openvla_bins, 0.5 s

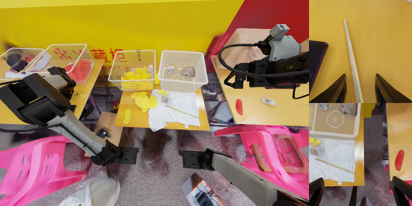R 301 -75 294, 6 -5 100, 100 2 -6, 98. L -630 -40 597, -75 39 53, -18 -89 41, 42. Camera 509, -4 -44 -90

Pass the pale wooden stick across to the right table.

128 128 128 128 128 128 255 127 126 126 129 126 129 110
